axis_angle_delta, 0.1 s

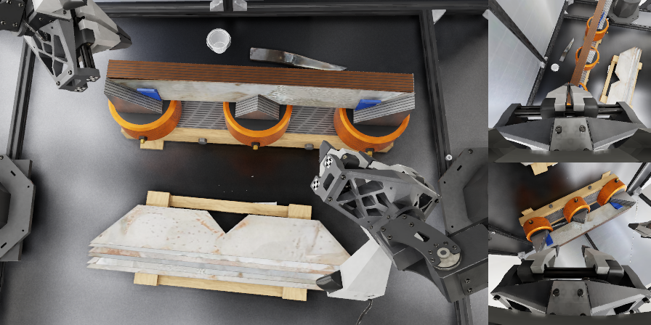R 29 -149 253, 72 26 -65, 11 87 47, 55. L 198 149 264, 24 -61 -75, -96 -27 -8, 0. Camera -129 -23 805, 26 1 -97, -1 -100 -1

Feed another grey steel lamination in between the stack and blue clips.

right position: -1.7 2.9 -2.4; rotation: -0.60 0.08 0.80 11.8; gripper: 5.5
left position: 0.0 0.0 0.0; rotation: 0.04 -0.88 -0.47 0.2
